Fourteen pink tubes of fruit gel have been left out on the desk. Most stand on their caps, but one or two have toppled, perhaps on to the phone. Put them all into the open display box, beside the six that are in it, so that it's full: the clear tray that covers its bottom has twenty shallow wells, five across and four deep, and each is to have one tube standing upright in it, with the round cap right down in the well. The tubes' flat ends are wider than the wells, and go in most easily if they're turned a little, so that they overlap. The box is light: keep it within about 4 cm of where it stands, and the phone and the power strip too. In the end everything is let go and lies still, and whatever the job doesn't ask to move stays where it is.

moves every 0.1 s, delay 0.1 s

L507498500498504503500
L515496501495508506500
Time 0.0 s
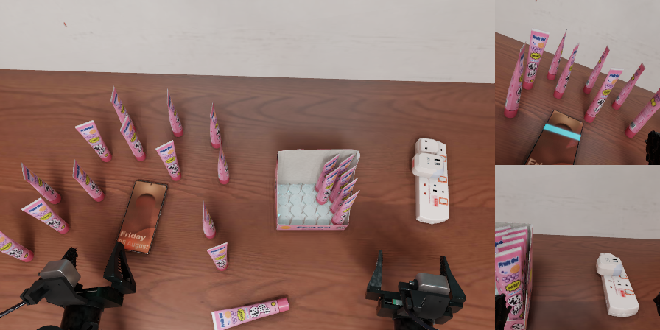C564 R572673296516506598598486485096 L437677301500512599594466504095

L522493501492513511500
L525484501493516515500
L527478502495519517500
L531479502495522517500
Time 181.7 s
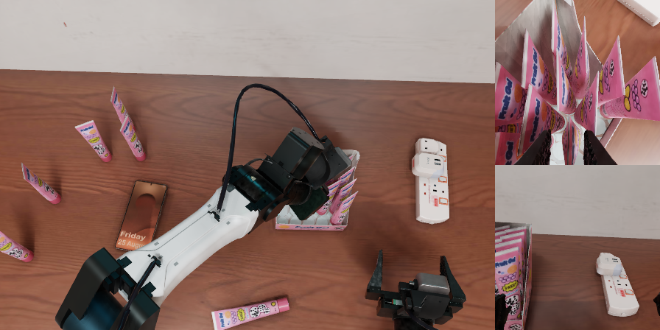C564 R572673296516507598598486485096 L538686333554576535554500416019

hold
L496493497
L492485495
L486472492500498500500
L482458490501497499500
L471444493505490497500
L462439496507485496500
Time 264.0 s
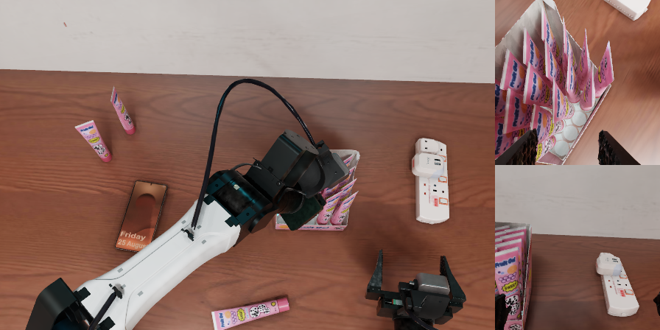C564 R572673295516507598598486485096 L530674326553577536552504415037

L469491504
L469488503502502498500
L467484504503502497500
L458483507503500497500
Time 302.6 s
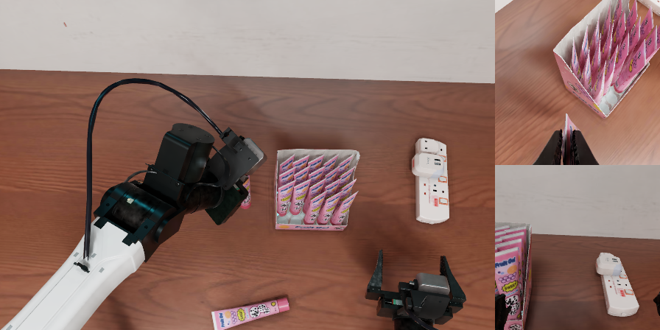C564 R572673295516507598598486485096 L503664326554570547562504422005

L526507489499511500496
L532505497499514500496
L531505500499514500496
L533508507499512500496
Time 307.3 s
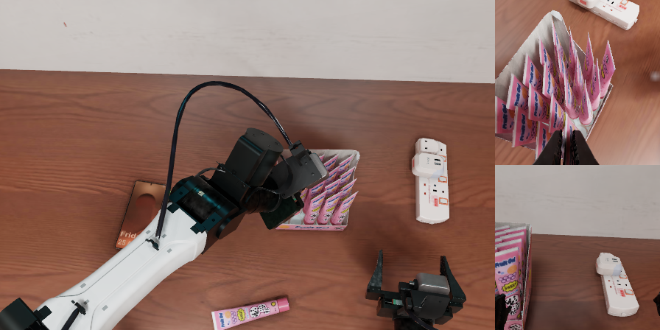C564 R572673295516507598598486485096 L526670325563569536545506411005

L501509500
L501509500
L501509500
L501509500
L501508500
L501506499
L500505499
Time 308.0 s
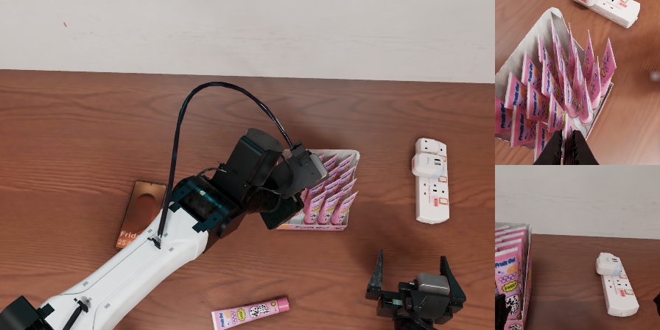C564 R572673295516507598598486485096 L526671325563569536545505411005

L501505499
L501505499
L501505499
L501505499
L501505499
L500505499
L500505500
L500503500
hold
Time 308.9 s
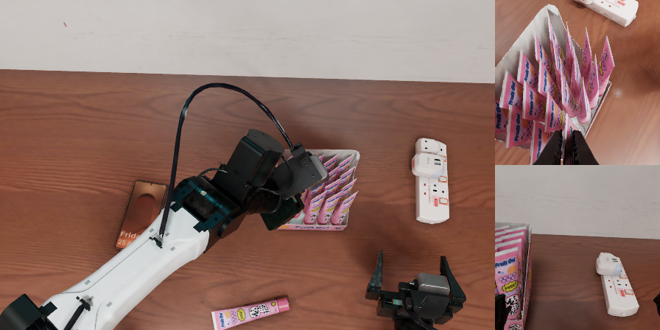C564 R572673295516507598598486485096 L527672325563570535544504410005

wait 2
L501503501
L503506501
L503506501
L503508501
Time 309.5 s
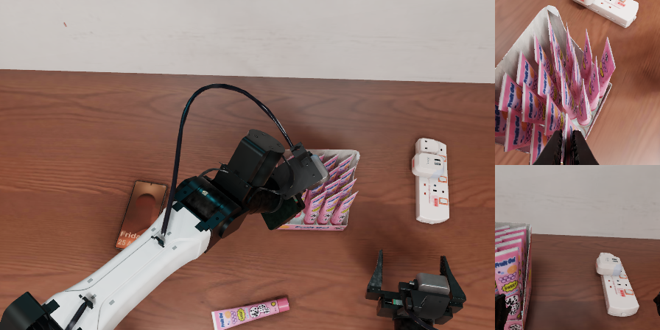C564 R572673295516507598598486485096 L527673325563569535544504410005

L504507501
L505507500499501501496
L504508500
L504507500499501501496
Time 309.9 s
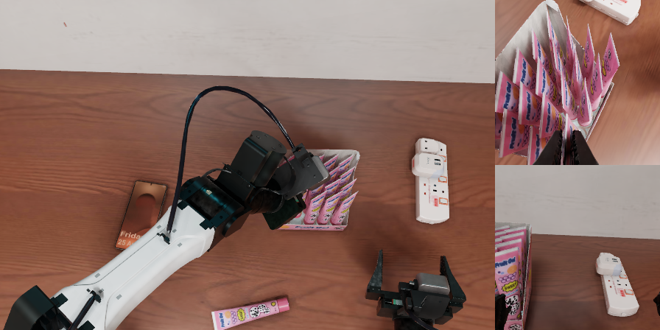C564 R572673295516507598598486485096 L528676326563570534544504410005

L504505500
L505504500499501501496
L505505499
L505505499
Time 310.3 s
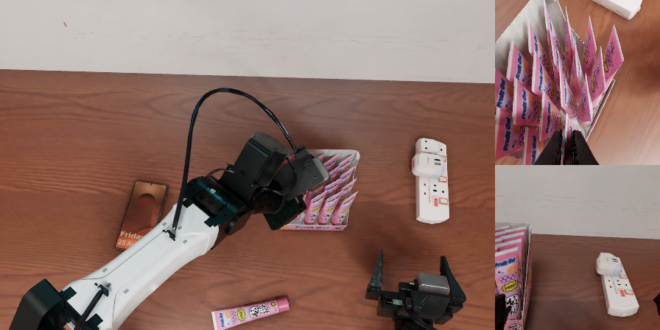C564 R572673295516507598598486485096 L528679326562571533544503410005

L505503500
L505504500500501501496
L504506499
L504506500499500501496
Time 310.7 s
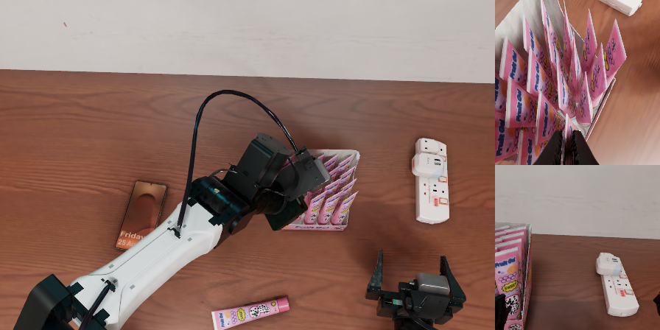C564 R572673295516507598598486485096 L529681326562572532544503410005

L504505500
L503505501499500501496
L503506501
L503507501
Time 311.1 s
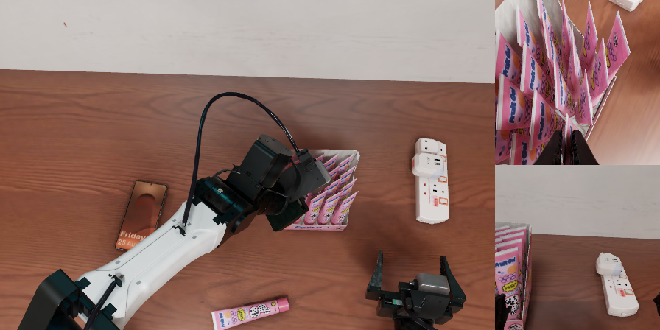C564 R572673295516507598598486485096 L529683327561573531544502410005

L503505501
L503505501500500501496
L502507500
L502508500499500502496
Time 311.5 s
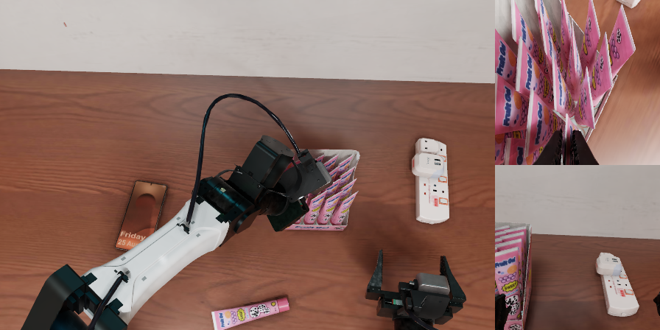C564 R572673295516507598598486485096 L530686327561574530543501410005

L502508500
L501508500499500502496
L501509500
L501512500498500503496
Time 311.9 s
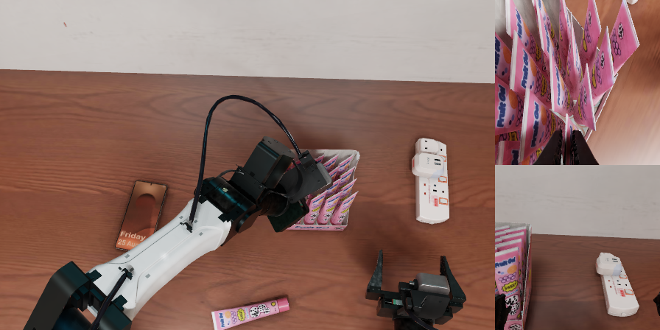C564 R572673295516507598598486485096 L530687327560574530543501410005

L501515500497500503496
L500500500500500500496
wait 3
R495502501496498498500 L500501500500500500516
R489503501491495496500 L500501500500500500516
R482504502486492494500 L495493497500500500511
R478496502485490492500 L490486495
R478493502485489490500 L484472492
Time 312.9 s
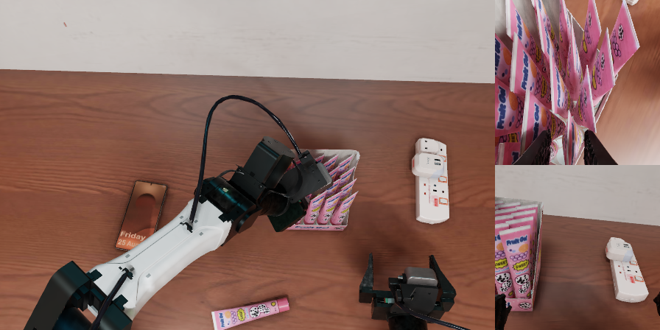C564 R568677296510520597598482493096 L530687327560574529543500410020

R480494502486489489500 L481457490
R487493502492492492500 L485455496504500498500
R486493502493492492500 L480452502506498496500
R484494501492491492500 L473454505505498497500
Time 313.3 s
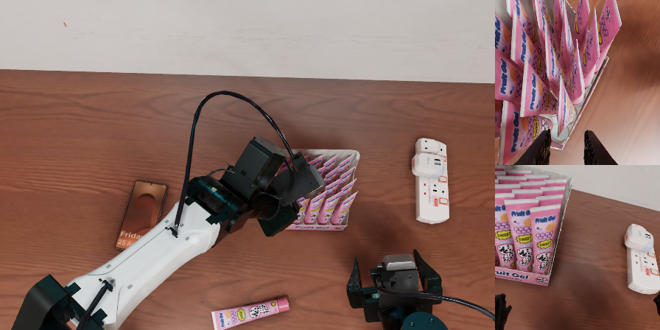C564 R562679296503536593596474507096 L525683323558577526543498410020

R484494502491491492500 L470454505505498497500
R485493502492492492460 L466458507507498497500
R484493502493491492460 L464462507507498496500
R484493502493491492482 L458469506506497497500
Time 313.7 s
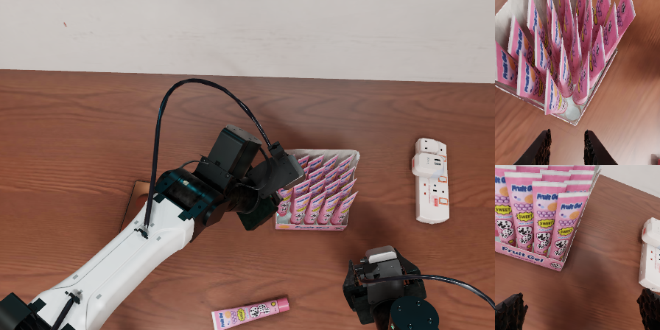C564 R557680296497549587593469520065 L515676325557577529547498412020

R489493502496494494500 L467478501504498498500
R489493502496494494500 L466485496503498499500
R488494501494493493500 L463487494502498500500
R486494502493492492500 L455485494502496500500
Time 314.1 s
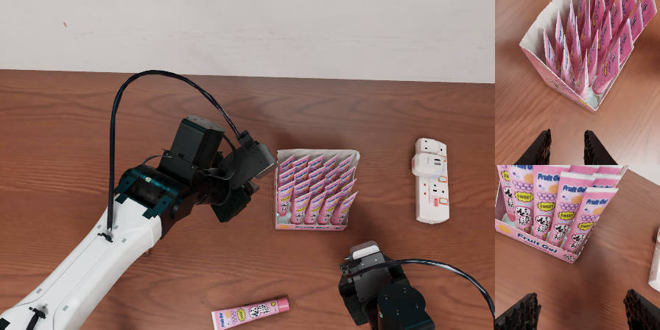C564 R553681296494557582589466530056 L504672327557575533551499414020

R489492503496493494500 L467484496503498499500
R489493502496493494500 L467485492504498499500
R487494501495492493500 L464488489503498499500
R483495501494490492500 L456488487503496499500
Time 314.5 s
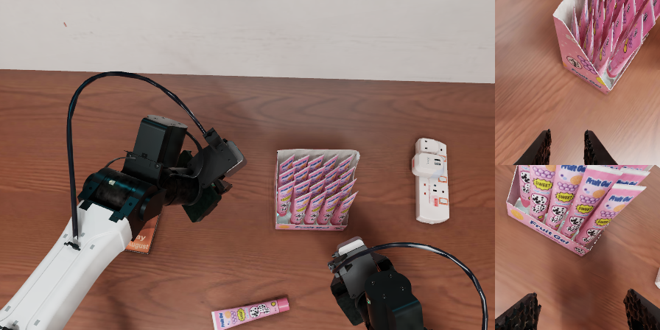C564 R550682296492565575584464540056 L491670327555575536556499417020

R487493502496492494500 L468486490503498499500
R488493502497493493500 L470488487503498499500
R487494502496492493500 L467490484503497499500
R485495501494491492500 L459491481503495499500
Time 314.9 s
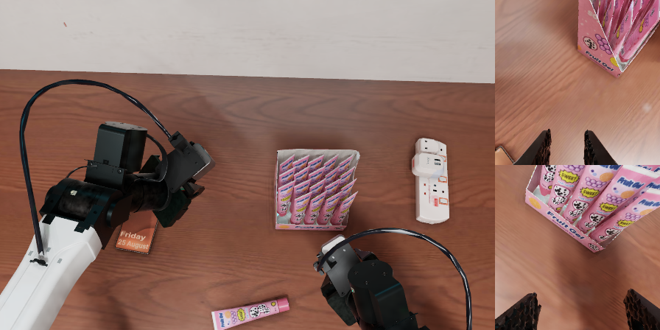C564 R546684295491573568578463551056 L479669325553575540560499420020

R489494502496493494500 L471489485504497499500
R487494502497492493500 L473490483504498499500
R485496501495490492500 L470493479503497499500
R483496501495489491500 L465494476503495499500
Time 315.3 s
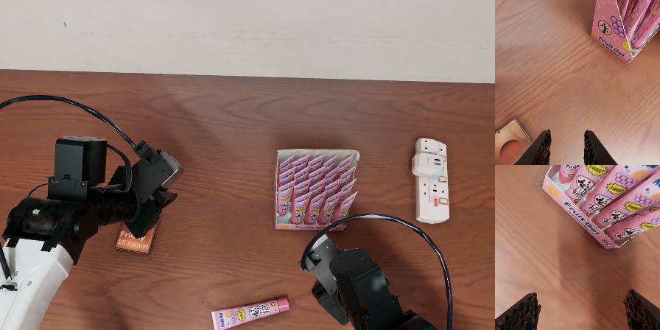C564 R542686295492580559570462560056 L468669321551574544566499425020

R480498500493488490500 L471492478504496499500
R478499498491486488500 L477493480504498499500
R476501498491485487500 L487495486503500499500
R475501498491484487500 L495495491
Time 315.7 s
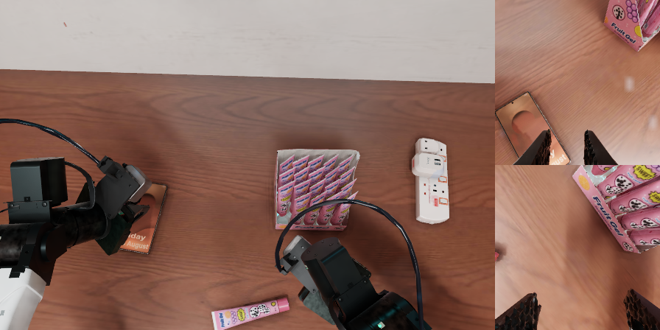C564 R536688293494588547557464574056 L457668316549573549571500429020

R475502496491483487500 L500495494
R475503496491483487500 L500495494
R476504495491483486500 L499496494
R476505495491483486500 L499496494
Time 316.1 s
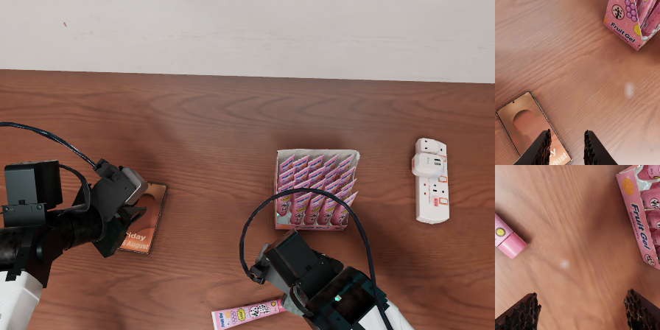C564 R529691291501595533538469587056 L457668315550572549570500429020

R476506494492483486500 L499496494
R476506493492482486500 L499495495
R477507491492482486500 L499495494
R477508491491482486500 L499496496
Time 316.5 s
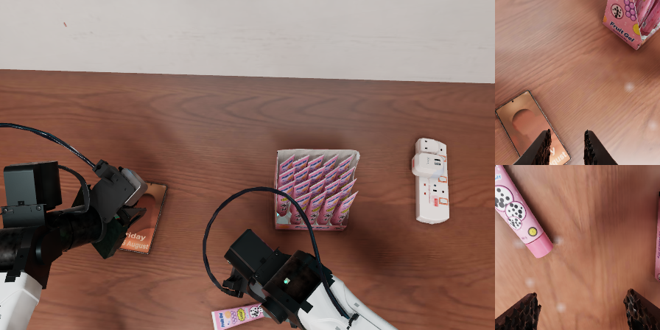C564 R521695287511597521518477596056 L457668315550572549570500428020

R478509490491482486500 L499497497
R478510490491482486500 L499497497
R479511488492482486500 L499497497
R480512488492482486500 L499497497
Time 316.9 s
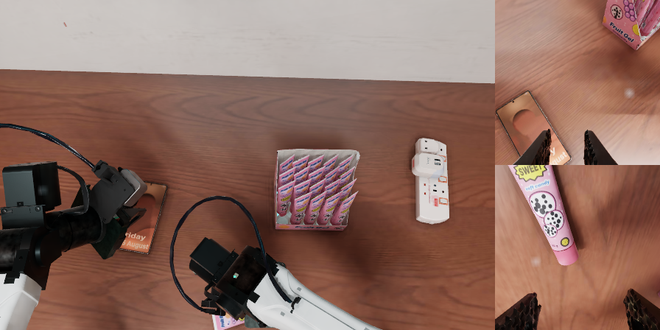C564 R515699283525596511498489599056 L457668315550572549570500428020

R483514490494485488500 L499497497
R485514494496489492500 L499497497
R489513496497492494500 L500497498
R491509498498493496500 L500498498
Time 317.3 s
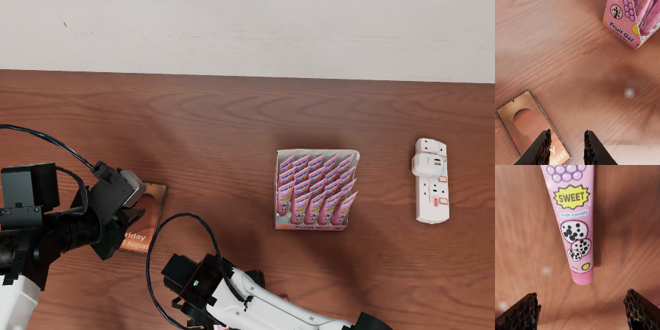C564 R510704280534594507484498599056 L457667314550572549570500428020

R493508499499495497500
R494507500500496498500
R493508501500497499500
R493508501
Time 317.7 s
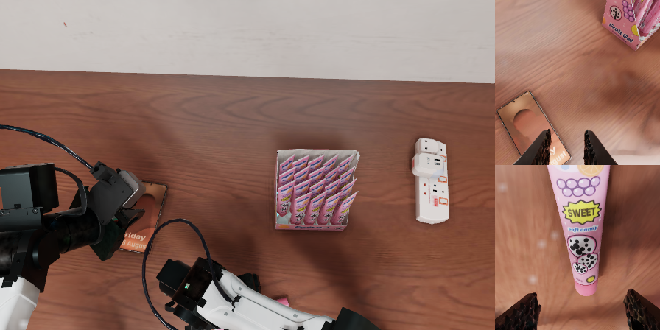C564 R509707279537593506481501598056 L457667314550571549570501428020

R493509501
R494508500
R495506500
R497504500
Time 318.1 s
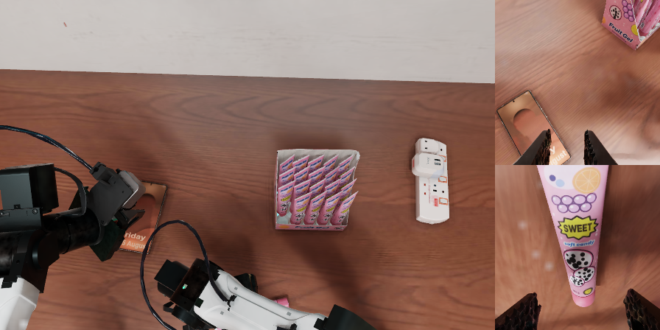C564 R507709279537593507481500598056 L457667314550571549570501428020

R497503500
R497503500
R497503499
R497502499
R497502499
R497502500
R497502500
R497502500
R497503500
R497503500
R497502500
R497502500
R497502500
R497502500
R497502500
R497502500
R497500501
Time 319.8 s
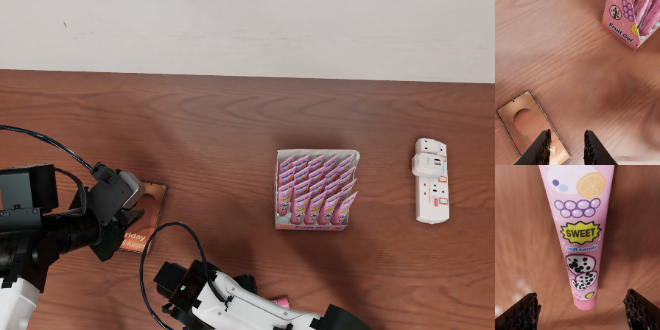C564 R507710279537593507480501598056 L457667314550571549570501428020

R498499501
R498499502
R498499501
R498499501
R498499501
R498499501
R498499501
R499500501
hold
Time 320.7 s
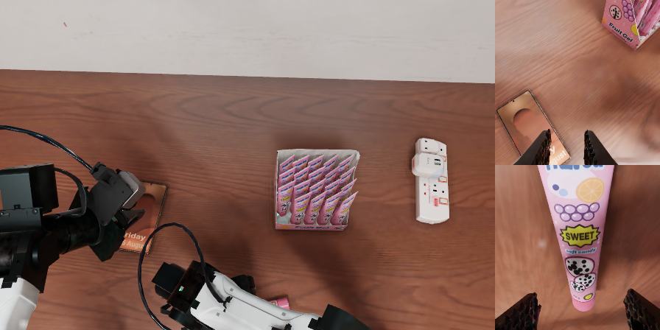C564 R507710279537593507479500598056 L457667314550571549570501428020

hold
R500503500
R499506500
R499507500
R500508499
R500509498
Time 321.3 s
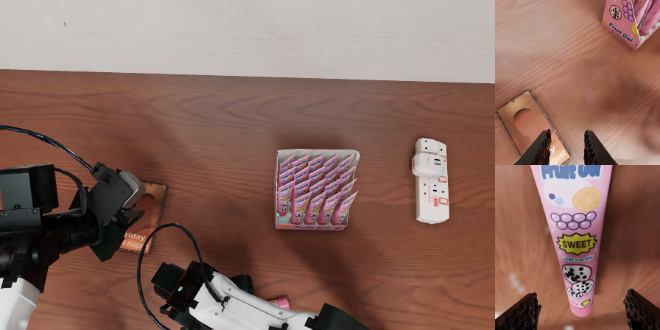C564 R506711279537593508479500598056 L457667314550571549570501428020

R501509498
R502509497
R503510497
R504510497
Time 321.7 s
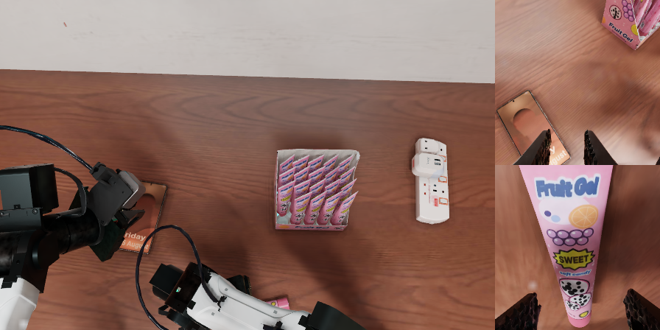C564 R505713279536593508479499598056 L457667314550571549570501428020

R506511496499502498500
R507512496499502497500
R508512495499502497500
R508513495499501497500
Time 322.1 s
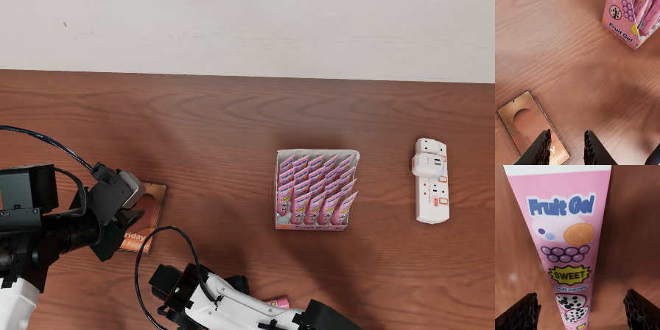C564 R504716280536593509478499598056 L457667314550571549570501428020

R509512495499501497500
R511512494499502497500
R512513494498502496500
R512514494498502496500
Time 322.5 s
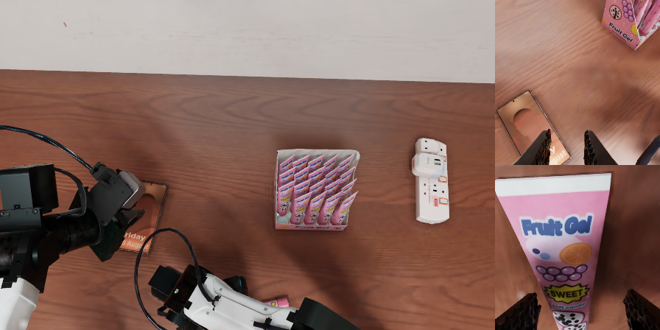C564 R503718280535593509478499598056 L457667314550571549570501428020

R511514494499502496500
R512514494499502497500
R512513494499502497500
R500500500500500500500
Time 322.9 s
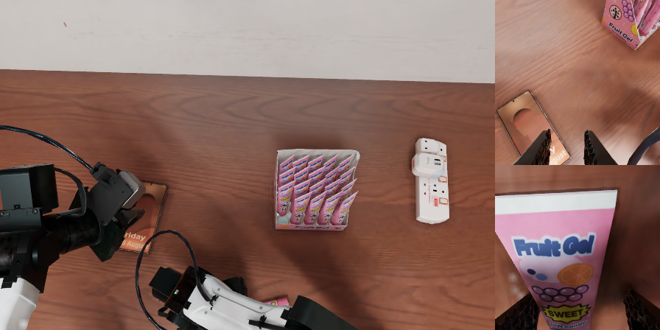C564 R503720280535593509478499598056 L457667314550571549570501428020

hold
R500499500
hold
R500500500500500500460
R499500500500500501460
R499500500500500500466
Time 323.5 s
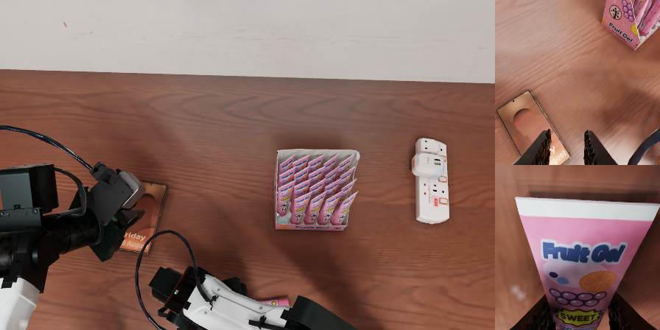C564 R503720280535593509478499598033 L457667314550571549570501428020

R500500500500500500469
R499500500500501500469
R500500500500501500469
R500490500
R500481500
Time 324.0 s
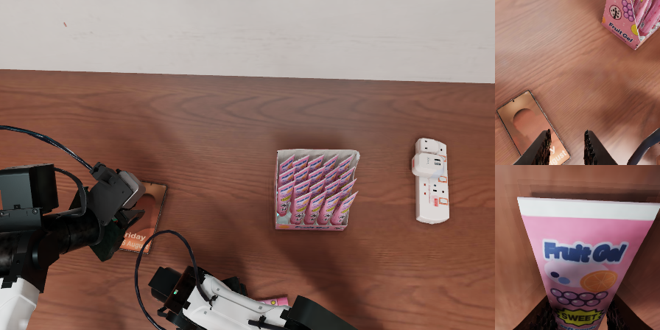C564 R502720280535593509478498597032 L457667314550571549570501428020

R498472502502502504490
R494467505504503508490
R491466507508505515490
R489468509510508520490
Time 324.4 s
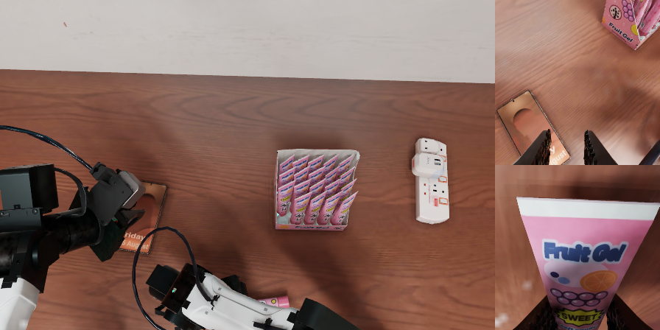C564 R502715281534594510478497597032 L457667314550571549570501428020

R492473509511510523490
R500480504509511520490
R503483504507513519490
R504483505507514520490
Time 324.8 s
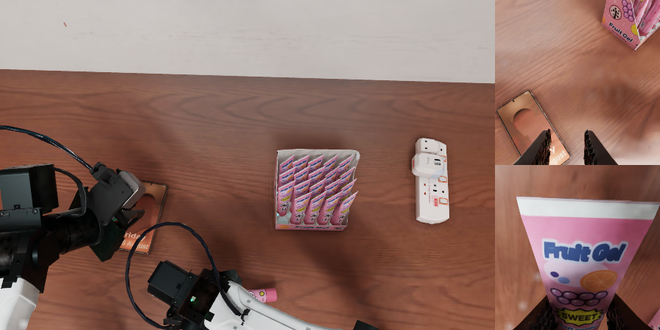C564 R495707284510597523485478597032 L457667314550571549570501428020

R504482507506514521490
R504481506506514521490
R504480507505514521490
R504481506505513522490
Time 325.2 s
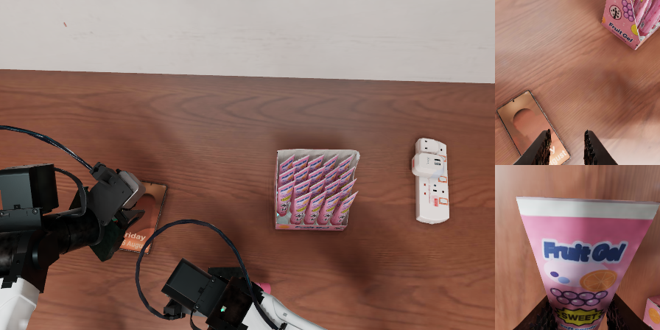C564 R493701288491593535502465594032 L457667314550571549570501428020

R504481507504513522490
R505481506503513522490
R504481507503513522490
R504482507502512523490
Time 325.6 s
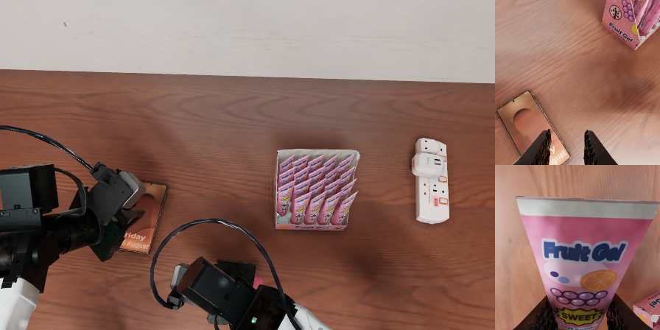C564 R491693292473585546520458589032 L457667314550571549570501428020

R504483508502512523490
R505485508501512523490
R505486509501511524490
R505487510500511524490
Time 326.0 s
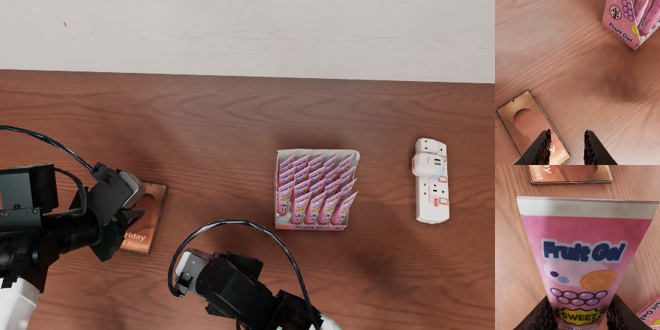C564 R488686297458571557540458582032 L457667314550571549570501428020

R505489511499510524490
R504491511499510524490
R504496512498509524490
R504499513498509524490
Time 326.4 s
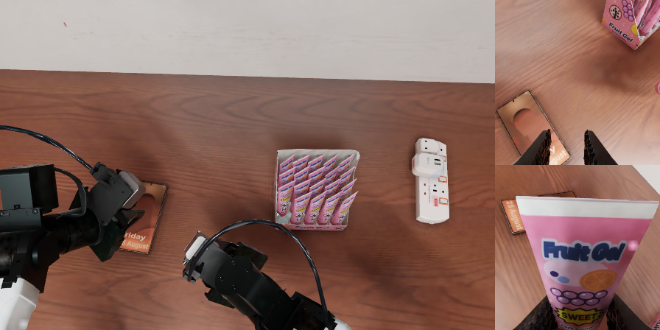C564 R487680303447553566558466574032 L457667314550571549570501428020

R505506515496509524490
R505516516494508522490
R507530516491508521490
R508536515490507521490
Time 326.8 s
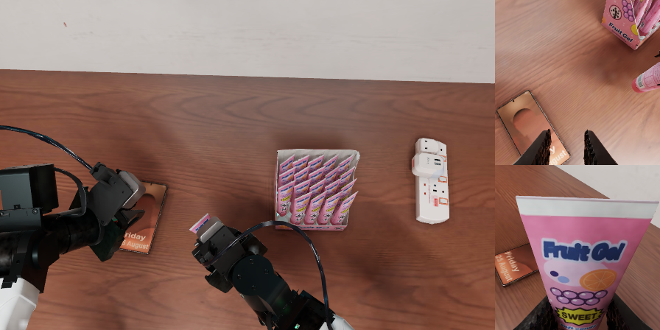C564 R485677310441532574572480566032 L457667314550571549570501428020

R509533508490505514490
R509534503490503507490
R506526500493501504490
R506525500495500503490
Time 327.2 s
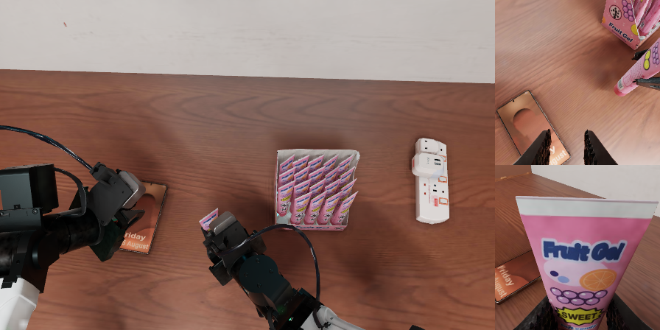C564 R486685314441527576578493563032 L457667314550571549570501428020

R508525499495500502490
R508522498495500501490
R508520497495500501490
R507517497496500501490
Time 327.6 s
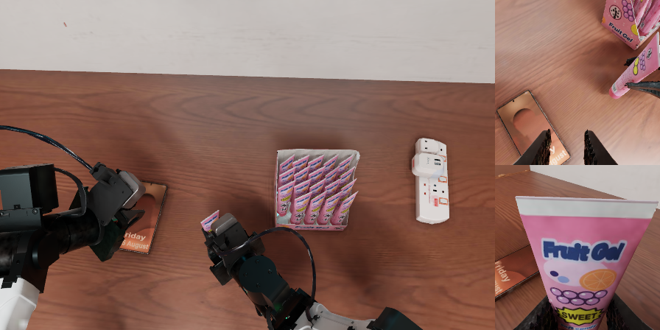C564 R485690315441527576578495562032 L457667314550571549570501428020

R507518497496500501490
R507518497496500500490
R508516497496500500490
R508512496496500500490
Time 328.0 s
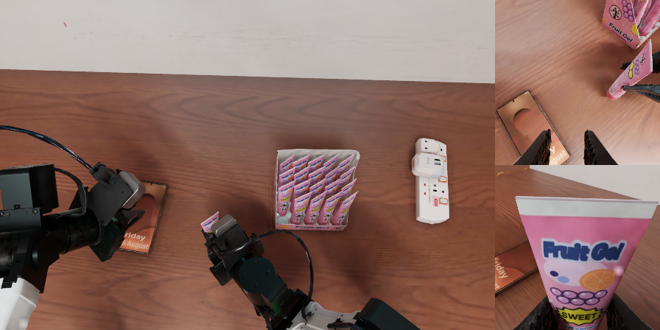C564 R485693315441527576578495562032 L457667314550571549570501428020

R508509496496500501490
R508508496496500501490
R508508496496500501490
R508508496496500501490
R508508496496500501490
R508508496496499501490
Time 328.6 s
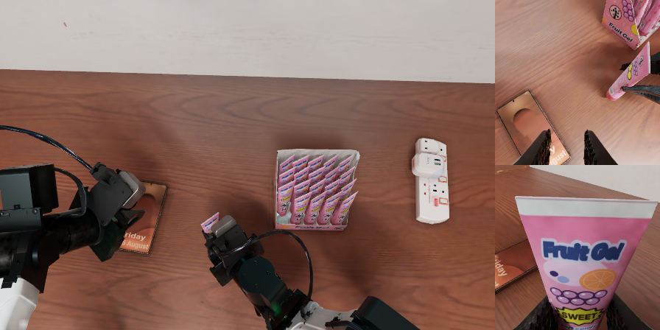C564 R485694315441528576578496562031 L457667314550571549570501428020

R506505498
R503501499
R501500499
R502500499
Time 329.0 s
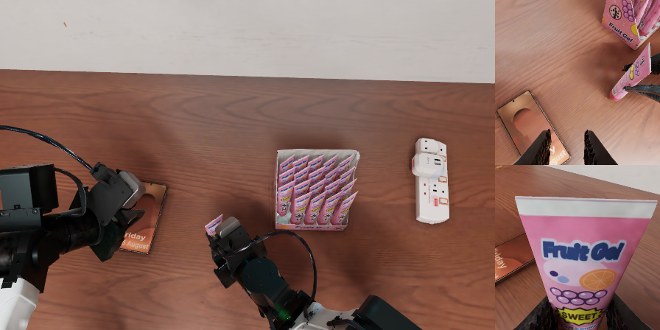C564 R487696314441529575578497563031 L457667314550571549570501428020

R502500499
R502500499
R502500499
R502500499
R502500499
R502500499
R502500499
R502499500
hold
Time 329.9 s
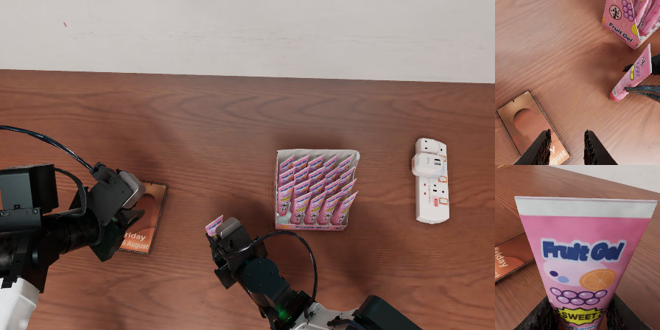C564 R487696314440530575578498563031 L457667314550571549570501428020

R501498500
R500498500
R500498500
R500498500
R500498500
R500498500
R500498500
R500498500
hold
R500498500
hold
R500501500502500498490
R500504500503500496490
R500506500503501494490
R501511500503501494490
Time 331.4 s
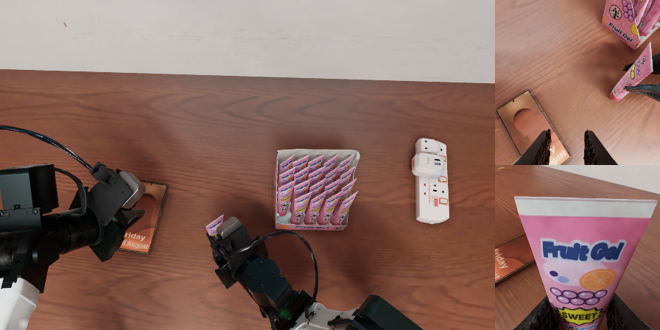C564 R487696314440529575577498563031 L457667314550571549570501428020

R501514500502501494490
R502516500502501494490
R502516500501501494490
R501515500501501495490
